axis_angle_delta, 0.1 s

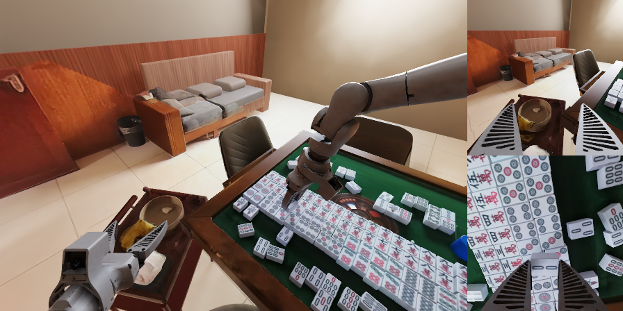R 497 -181 48, 15 10 -98, -58 82 0, 50. L 343 269 141, 93 2 -37, 2 -100 -2, 118. Base. Camera 49 25 583, 81 0 -59, 0 -100 0

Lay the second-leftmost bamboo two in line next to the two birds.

right position: -0.6 2.7 0.0; rotation: 0.04 -0.02 1.00 5.5; gripper: 4.1
left position: 0.0 0.0 0.0; gripper: 11.8
base: 0.0 0.0 0.0
